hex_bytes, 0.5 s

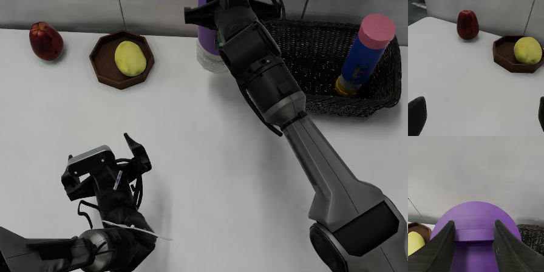R 35 635 534, -11 52 85, 99 3 11, 34. L -183 810 336, -34 40 85, 92 -5 39, 96. Camera 951, 0 91 41, 100 0 0

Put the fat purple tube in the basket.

905A4D78D76680E871C41804801805800800800079
